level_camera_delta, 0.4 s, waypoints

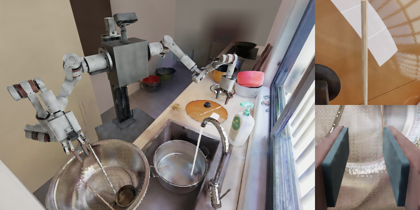R -305 528 399, 32 91 -25, -62 0 -78, 25. L 468 612 942, -2 100 -1, 47 0 -88, 77. Camera 713, 0 56 83, 100 0 0

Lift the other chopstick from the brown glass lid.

R500500500500500500501 L496542499510500507448
